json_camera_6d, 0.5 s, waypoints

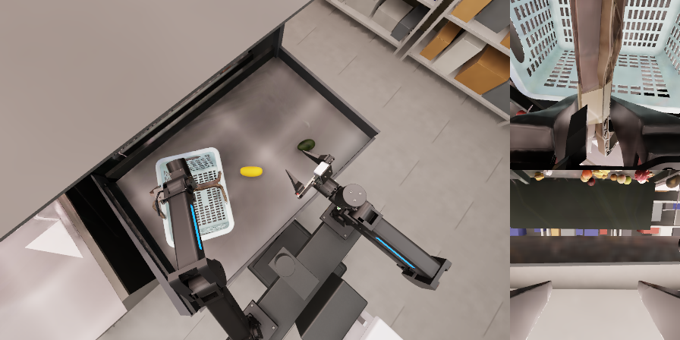R 137 -24 635, -74 -64 22, -67 72 -16, 84. L -282 84 783, -36 18 92, 25 97 -9, 27. Camera 1079, 0 -23 -97
{"right": {"position": [0.137, -0.024, 0.635], "rotation": [0.059, 0.265, 0.962, -0.673, 0.723, -0.158], "gripper": 0.084}, "left": {"position": [-0.282, 0.084, 0.783], "rotation": [0.900, -0.192, 0.392, 0.245, 0.965, -0.089], "gripper": 0.027}}

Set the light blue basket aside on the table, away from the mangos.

{"right": {"position": [0.137, -0.024, 0.635], "rotation": [0.059, 0.265, 0.962, -0.673, 0.723, -0.158], "gripper": 0.084}, "left": {"position": [-0.281, 0.077, 0.747], "rotation": [0.904, -0.192, 0.382, 0.247, 0.964, -0.098], "gripper": 0.000}}
